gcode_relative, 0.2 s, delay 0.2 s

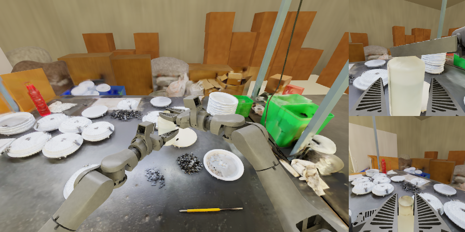R 475 74 231, 65 73 -21, 75 -67 -1, 40. L 451 70 154, 89 -42 -20, -42 -91 1, 119. Base. Camera -119 25 586, 84 0 -54, 0 -100 -1

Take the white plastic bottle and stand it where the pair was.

T1 G91 G1 X0.0 Y0.0 Z0.0 A0.0 B0.0 C0.0 S0.0
T2 G91 G1 X3.8 Y-0.9 Z-0.3 A0.0 B0.0 C0.0 S120.0
